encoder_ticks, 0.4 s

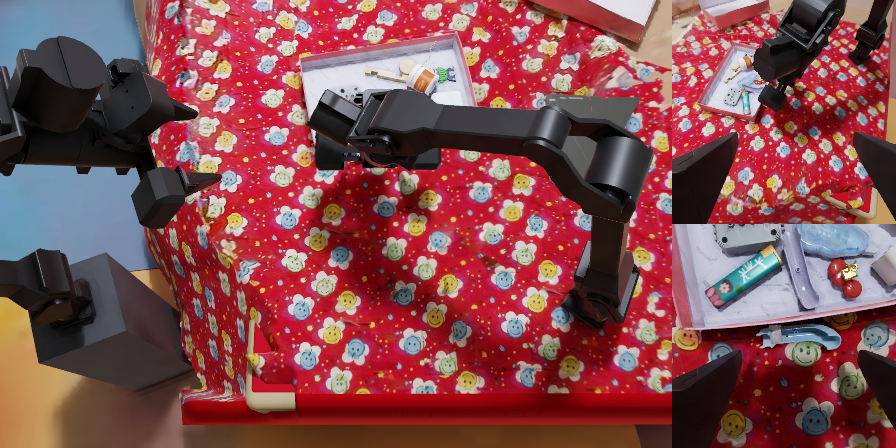R joints 13 110 80 -47 21 61, 233 -75 69, 40 3 -92, 1 -100 -2, 86. L joints 2 62 81 -59 1 0, 110 140 327, 28 -70 -65, -93 -38 1, 86. Camera -217 -28 934, 35 2 -94, 0 -100 -2
2198,3304,2962,1509,2282,2744,86,2068,2757,2966,1374,2059,2044,86

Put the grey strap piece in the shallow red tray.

2182,3322,2942,1553,2278,2730,86,2068,2757,2966,1374,2059,2044,86
